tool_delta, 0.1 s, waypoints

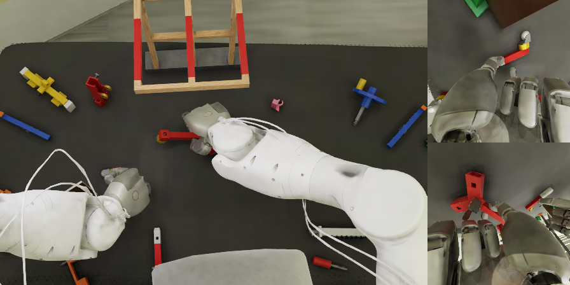R -51 976 346, -22 98 3, 9 5 -99, 11, tips -44 -82 193, -43 -99 194, -28 -73 100, -8 -77 94, 10 -85 84. L -203 978 214, -37 85 38, 72 -1 70, 28, tips -49 74 194, -48 110 192, -28 77 99, -7 79 94, 11 85 83. Camera 1015, 0 95 32, 100 0 0

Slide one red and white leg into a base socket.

R500499499499500499489t500500500i500500500 L501500510501499501503t500501500i500499500
